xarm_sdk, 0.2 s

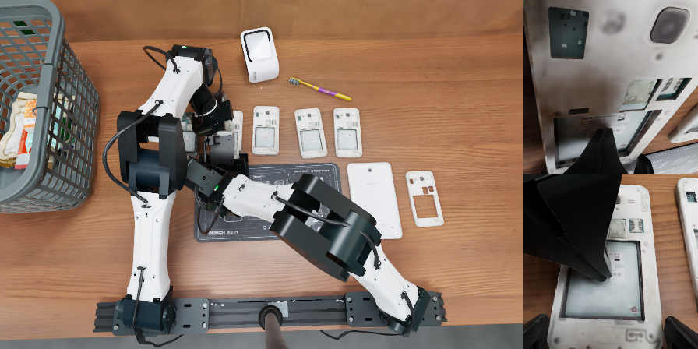R 377 112 15, 77 -4 -64, -3 -100 3, 69. L 422 116 18, -31 -32 -89, 19 -94 28, 0. Camera 63 32 783, 32 -1 -95, -3 -100 0
right.set_servo_cartesian([377.2, 112.2, 15.4, 177.2, -50.4, 0.5])
right.set_gripper_position(568)
left.set_servo_cartesian([421.8, 115.8, 18.3, 162.8, 20.6, 4.9])
left.set_gripper_position(0)

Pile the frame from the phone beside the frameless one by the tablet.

right.set_servo_cartesian([378.4, 112.8, 25.0, 178.8, -51.0, -0.7])
right.set_gripper_position(478)
left.set_servo_cartesian([419.0, 116.8, 12.2, 163.4, 21.1, 4.7])
